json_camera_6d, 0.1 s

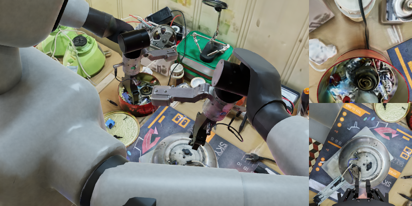R 100 92 890, -25 55 80, 17 -79 59, 14. L -85 -24 1211, -8 61 79, 46 72 -52, 57. Camera 996, 0 -60 -80
{"right": {"position": [0.100, 0.092, 0.890], "rotation": [-0.952, -0.288, -0.101, 0.174, -0.785, 0.594], "gripper": 0.014}, "left": {"position": [-0.085, -0.024, 1.211], "rotation": [0.883, -0.321, 0.342, 0.462, 0.721, -0.516], "gripper": 0.057}}

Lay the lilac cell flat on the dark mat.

{"right": {"position": [0.100, 0.092, 0.890], "rotation": [-0.953, -0.287, -0.100, 0.175, -0.786, 0.593], "gripper": 0.014}, "left": {"position": [-0.078, -0.042, 1.196], "rotation": [0.884, -0.317, 0.343, 0.460, 0.722, -0.517], "gripper": 0.016}}
